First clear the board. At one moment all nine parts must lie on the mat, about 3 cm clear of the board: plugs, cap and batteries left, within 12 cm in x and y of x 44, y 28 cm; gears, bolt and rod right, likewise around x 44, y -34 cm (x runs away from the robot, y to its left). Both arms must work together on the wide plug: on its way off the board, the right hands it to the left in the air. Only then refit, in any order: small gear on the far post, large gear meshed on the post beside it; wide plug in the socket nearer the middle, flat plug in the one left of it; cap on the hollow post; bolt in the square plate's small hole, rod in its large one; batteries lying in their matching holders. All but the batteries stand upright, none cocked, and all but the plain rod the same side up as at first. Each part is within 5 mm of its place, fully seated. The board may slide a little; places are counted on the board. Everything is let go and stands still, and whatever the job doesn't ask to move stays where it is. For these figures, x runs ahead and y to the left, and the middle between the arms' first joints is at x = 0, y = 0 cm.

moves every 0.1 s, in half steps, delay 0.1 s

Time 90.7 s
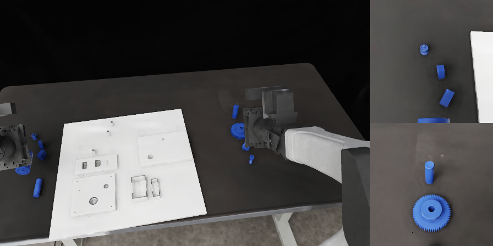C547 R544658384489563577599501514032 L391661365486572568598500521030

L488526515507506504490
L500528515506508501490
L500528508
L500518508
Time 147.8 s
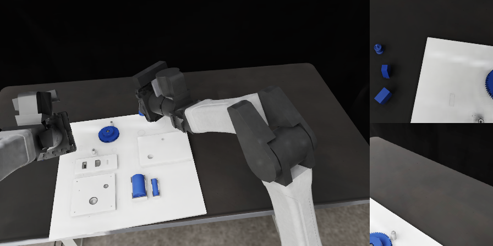C547 R464653407433537564569499572012 L416657372477571567594499533043

R446544509491504494490 L438484540503502505500
R432546518491504494490 L426486549
R450542510491504494490 L439484538
R452542502491504494490 L437484536503500505500
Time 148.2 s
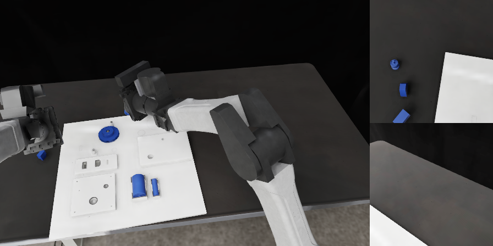C547 R453655409432536564569499573012 L406658377476571567594498535043

R460544502491504494490 L444486535
R460542511493504494490 L443490539501502504500
R465544508491504494490 L447492532
R477544502491504494490 L457492522
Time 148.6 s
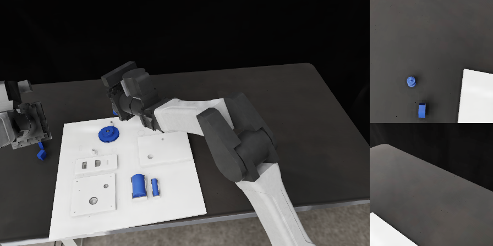C547 R445656410432536564569500573012 L397658382475570567593498537043

R485546500490504491490 L467494516499502504500
R490548498490504491490 L474496514
R492546498490502491490 L474496514
R493548496490502491490 L474496512499500504500
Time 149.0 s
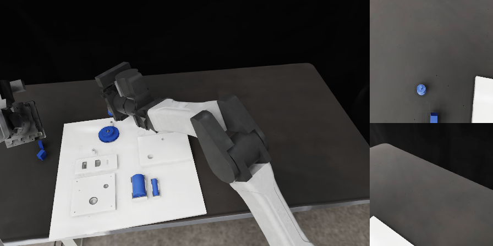C547 R442657411433537564569500572012 L392660384475571566593499537043

R493548496492502492490 L474494514
R493546496492502492490 L474492514
R493546496492502492490 L474492514499500504500
R493544496492502492490 L476490513
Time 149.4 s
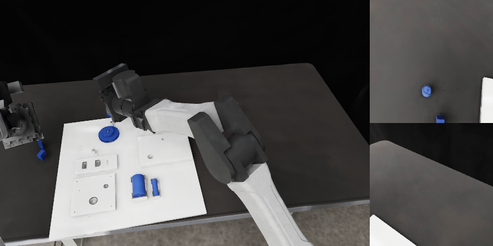C547 R440659411433538564569500572012 L390662384474571565593499538043

R497540495493502494490 L481486512
R501538496493502494490 L488488507
R503536497493502494490 L491488504
R503536497493502494490 L491490504
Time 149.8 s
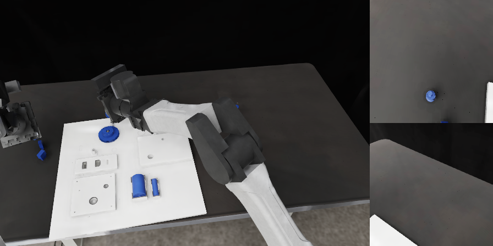C547 R439659411433538564569500572012 L388662385474571565592499538043

R503536497493502494490 L491488504
R503534497493500494490 L493492502
R501524496495500495490 L497496497
R500510498 L500504494
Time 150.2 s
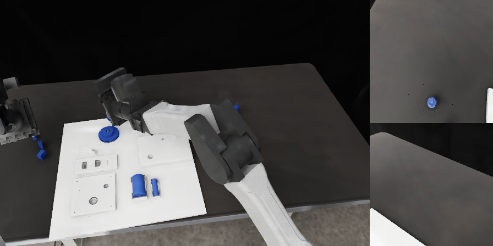C547 R440664411435541563570501572012 L387660387473570567593500538043

R498496500 L502508492
R496488501 L501506496
R498490501
R498492501
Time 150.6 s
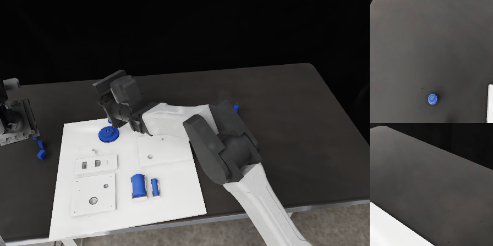C547 R440665410435543563570501572012 L387661386474571565593500537043

R500494502
R500494502
R500494502
R500494502
R500494502
R500494502
R500494502
R500494502
R500494502
R500494502
R500496502
R500496502
R500496500
R501504496 L490496524504500501495
R504514493 L479494548506500501495
R512522493500502500490 L472506569
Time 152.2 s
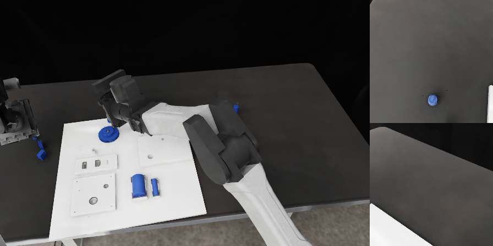C547 R440664410435542563570501572012 L387661388473571565593500537038

R520532493500506498490 L469520575
R524534494501508496490 L475528558
R511520490500500500490 L486552530494500499500
R502518482496492499490 L496570507492500498500
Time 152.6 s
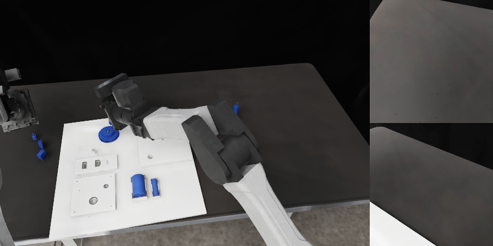C547 R440667410435540565571500571012 L382663400473568568593500537038

R509520488495498497490 L499568498492500498500
R517522498498506493490 L499558498
R508522492495500495490 L501542496
R500522484492494498490 L501530496
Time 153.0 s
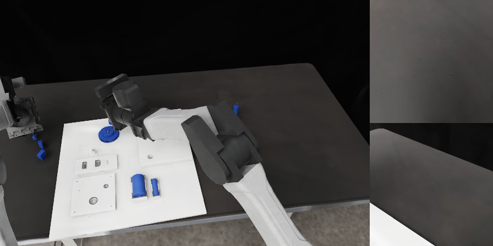C547 R440667410435540565571500571012 L381672400474571565593500537038

R504524491495498497490 L501522496
R514524502498506493490 L501522494
R505524495495500495490 L502520492
R495526486492492498490 L502522490
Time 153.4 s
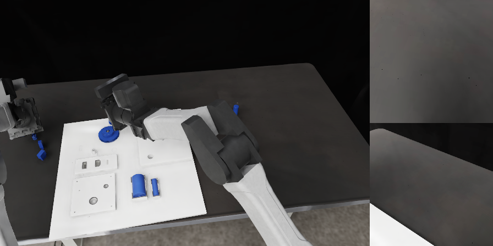C547 R440667410435540565571500571012 L381672401473570566593500537038

R501526494495498497490 L503522488
R511528505498506493490 L503522488
R502528499495500495490 L503520488
R492530490492492498490 L501512494
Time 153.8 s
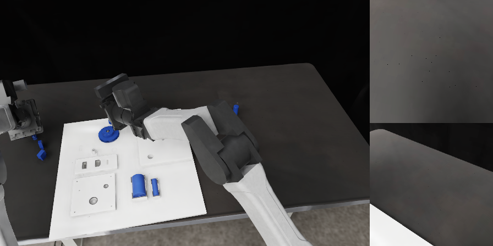C547 R440666411435539565571500571012 L381674400473571566593500537038

R499534496493498496490
R512542503494504492490
R507548496490500489490 L500496502
R503548488486496488490
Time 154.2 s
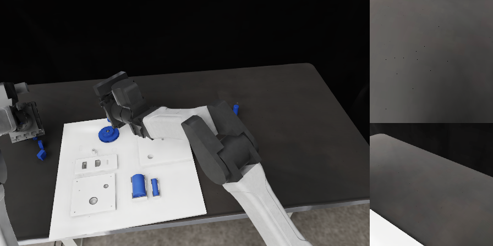C547 R439665411435538565571500571012 L382675400474571565593500537038

R500546485486494490490
R505548489483498485490
R510554492482500483490
R514556493482502481490
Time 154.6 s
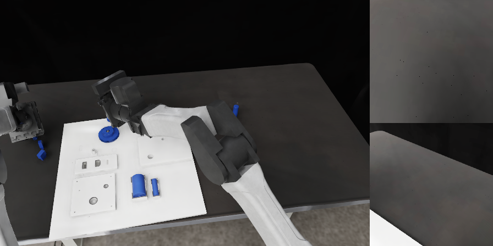C547 R439665412435541565571500571012 L382675400474571565593500537038

R516562487478500480490
R515566483477498478490
R513564483478498480490
R515560483482500483490
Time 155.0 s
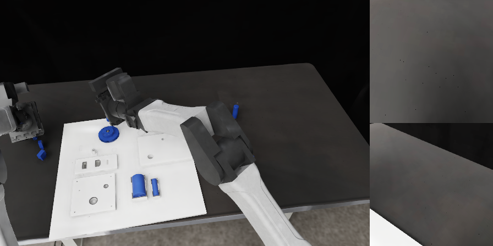C547 R438666413437546563571500571012 L382675400474571565593500537038

R517558482485500486490
R515554483488500489490
R514554485488498491490
R512554485488498491490
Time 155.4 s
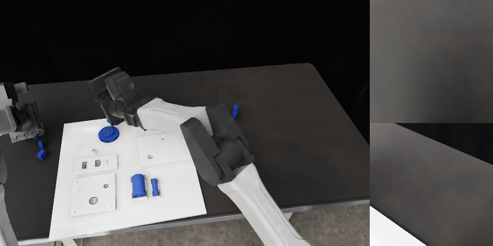C547 R438667413438548562571500571012 L382675400474571565593500537038

R512554485488498491490
R514552485488500489490
R514552485488500489490
R514552485488500489490
R514550487490500491490 L500500500500500500462
R514550487490500491490 L500500500500500500462
R514550487490500491490 L500500500500500500476
R514550485490500489490 L500498500500500500490
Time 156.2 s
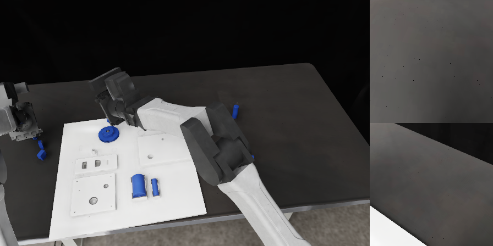C547 R438667413438548562571500571012 L382675400474571565593500537010

R514550485490500489490 L500500500500500500490
R514550487490500489490 L500500500500500500490
R514550487490500491490
R514550487490500491490
R514550487488500491490
R514550487490500491490
R508530492493500494490
R503512497497500497490
R500462502501500502490
R494414507507500506490
R500408502506500508490
R500404498510500509490
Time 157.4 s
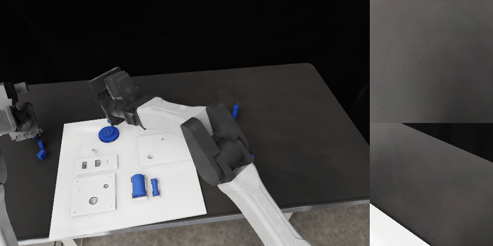C547 R439667412439551561571500571012 L382675400474571565593500537010

R500406500515500514490
R500410500516500517490
R502414500516500517490
R501422502518500517490
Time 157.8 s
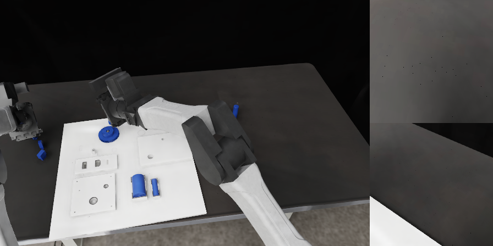C547 R440667410439551560570501571012 L382675400474571565593500537010

R497422505518500517490
R494422507517500515490
R493420511515500514490
R493422511513500514490
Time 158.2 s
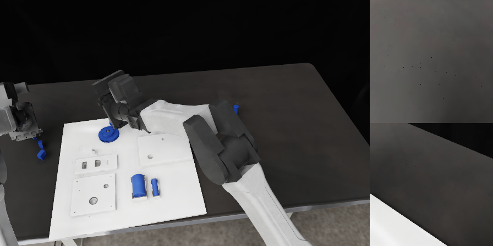C547 R441667409438549561570501571012 L382675400474571565593500537010

R493422511513500514490
R492422508513500514490
R492422508514500512490
R489422512514500512490
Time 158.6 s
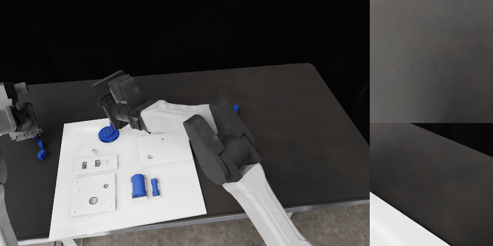C547 R441667409438550561570501571012 L382675400474571565593500537010

R488426514514500512490
R488442514512500511490
R491466510508500508490
R494488507505500503490
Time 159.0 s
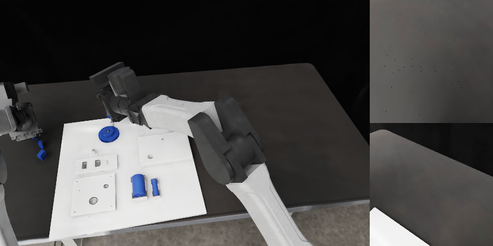C547 R441658410436544563570500571012 L382675400474571565593500537010

R497502503
R497504503
R500504502
R500506502
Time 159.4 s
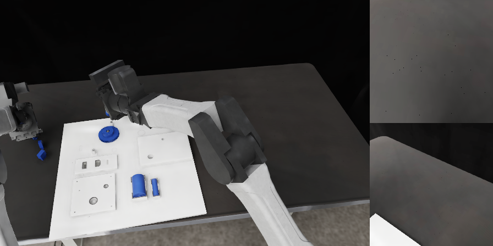C547 R440657410435542563570500571012 L382675400474571565593500537010

R500508502
R500508502
R500508502
R502512500
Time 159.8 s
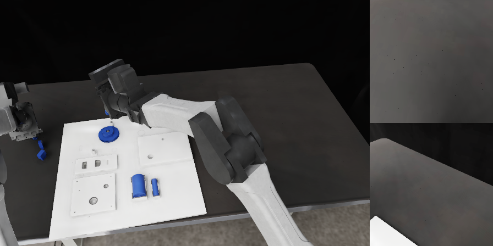C547 R440656411435541564570500571012 L382675400474571565593500537010

R502516499
R502516499
R502516499
R500516498
R500514498
R500514498
R502528499
R504538499
R504542499
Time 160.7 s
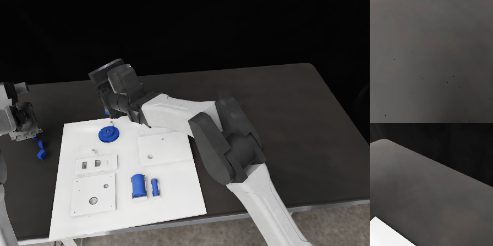C547 R440656411435541564570500571012 L382675400474571565593500537010

R505542497496500499490
R505538497
R503534497
R503530497
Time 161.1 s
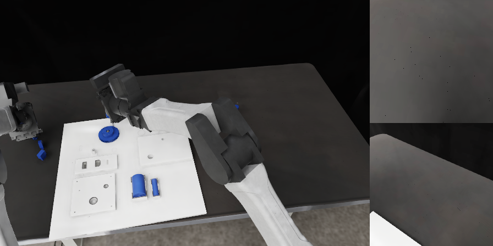C547 R440660411435542564570500571012 L382675400474571565593500537010

R503532497
R505534497496500499490
R505530495
R505526495
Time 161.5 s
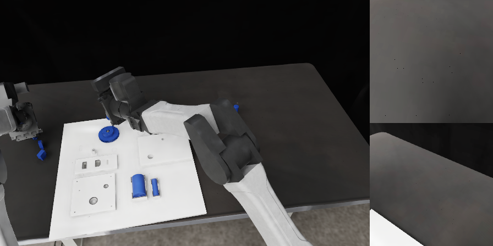C547 R439663411435541564570500571012 L382675400474571565593500537010

R505520495
R505516495
R505516495
R505518495
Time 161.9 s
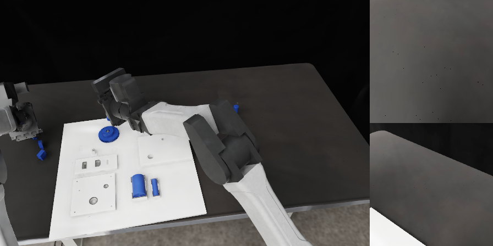C547 R440663411435541564570500571012 L382675400474571565593500537010

R505516495
R502510499
hold
hold
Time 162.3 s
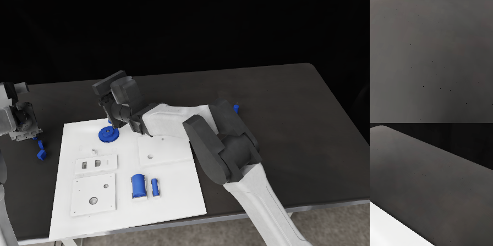C547 R440665410435543563570500571012 L382675400474571565593500537010

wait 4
R500502494
R499506489498496501490
R508516492500502500490
R518522494502506499490
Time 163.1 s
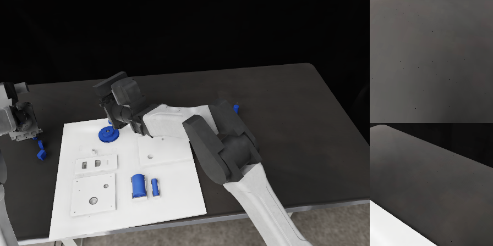C547 R440667410435543563570501572012 L382675400474571565593500537010

R511518490500500498490
R503520480495494497490
R510518486494500492490
R517520496494506490490
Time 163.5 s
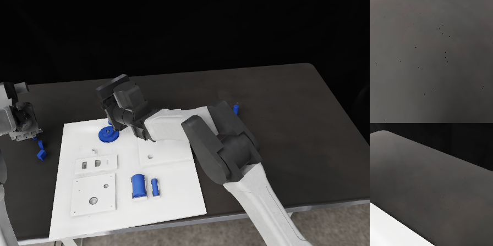C547 R440667410433538564569501572012 L382675400474571565593500537010

R509520490494500492490
R501522482491494494490
R507522489492500492490
R515524500494506490490
R506524493494502492490
R498524485491494494490
R502524492494500492490
R512526503494508490490
R503526497494502492490
R495526488491494494490
R501524494494500492490
R512522503495508488490
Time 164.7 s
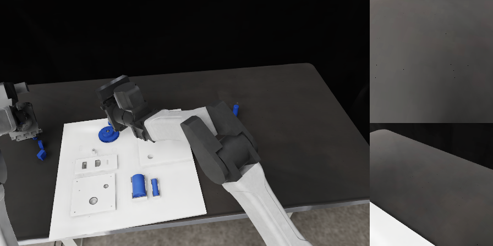C547 R440668411433539564569501572012 L382675400474571565593500537010

R505520497492502490490
R500520492488498489490
R497522487488496489490
R502524492487500486490
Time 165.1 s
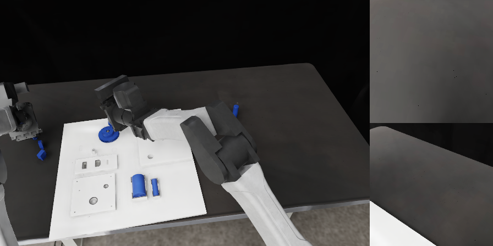C547 R440669411434541563569502572012 L382675400474571565593500537010

R505528495486502482490
R509528498486504482490
R507528496484502482490
R506526491484500482490
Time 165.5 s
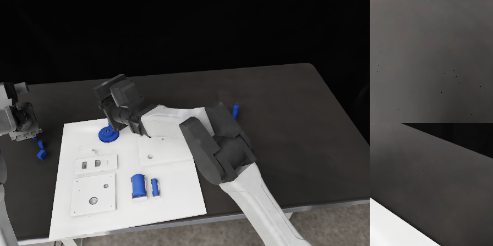C547 R439671411436546561569502572012 L382675400474571565593500537010

R507520489486500484490
R507520489489500487490
R509518490492500490490
R509518490494500490490
